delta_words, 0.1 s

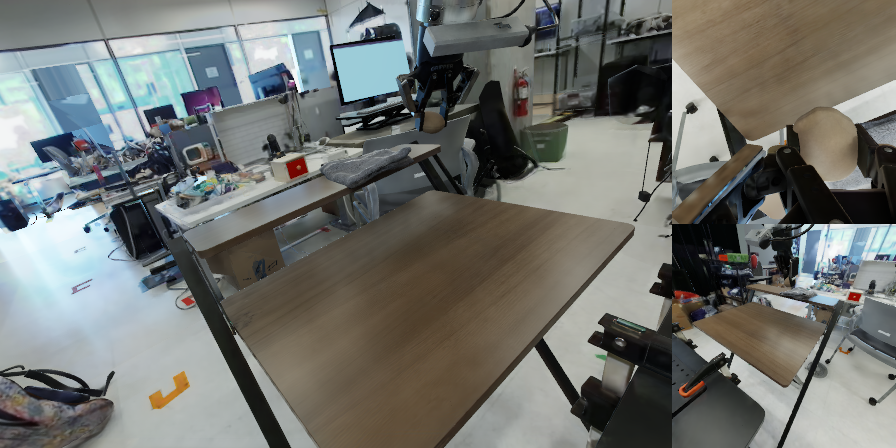R 158 114 638, -13 94 32, -98 -8 -16, 42. Camera 341, -9 40 91, 98 21 0

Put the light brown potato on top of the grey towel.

R left 39 up 10 away 33 tipaway 3 ccw 8 tipright 1 close 40
